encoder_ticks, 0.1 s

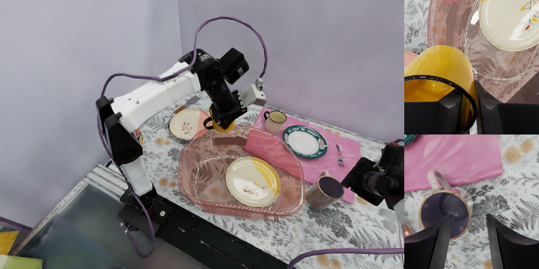R joints 1 74 59 -36 8 14, 327 -312 160, 63 -14 -76, -25 -97 -4, 44. L joints -29 92 105 -75 10 24, 293 126 266, 32 -36 -87, -81 -58 -6, 8. Camera -123 4 726, 57 29 -77, 46 -89 1
2064,2894,2718,1636,2142,2213,44,1718,3100,3243,1191,2163,2327,8

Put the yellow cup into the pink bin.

2064,2894,2718,1636,2142,2213,45,1676,3065,3208,1178,2139,2271,0
